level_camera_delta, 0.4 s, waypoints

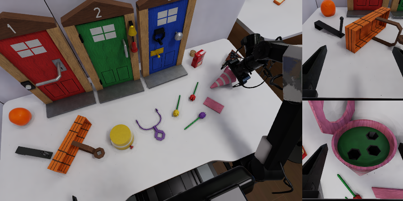R 367 641 483, -15 95 27, 51 30 -81, 94. L -271 571 -35, -38 7 92, 93 2 38, 94. Camera 677, 0 88 48, 100 0 0

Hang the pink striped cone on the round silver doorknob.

R497508502500499499458
